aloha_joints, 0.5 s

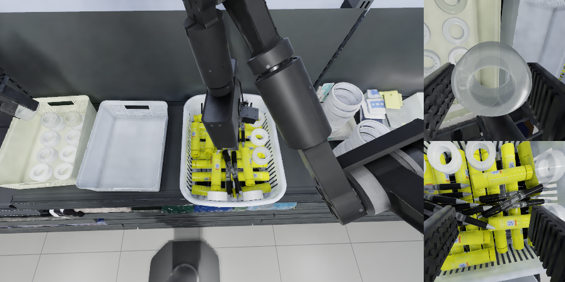R joints -45 86 59 -91 21 141 132, 462 -236 172, -11 -25 -96, -99 15 7, 52. L joints -128 -74 131 -105 -57 99 -61, 528 227 188, 0 -44 -90, 7 -89 44, 48. Camera 256 -177 554, 45 -3 -89, -3 -100 2
[-2.229, -1.284, 2.279, -1.838, -0.998, 1.728, -1.064, 0.60, -0.777, 1.492, 1.025, -1.595, 0.362, 2.456, 2.295, 0.65]

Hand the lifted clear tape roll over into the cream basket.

[-2.296, -1.301, 2.521, -1.690, -0.762, 1.889, -1.098, 0.46, -0.776, 1.420, 0.724, -1.526, 0.180, 2.503, 2.315, 0.65]
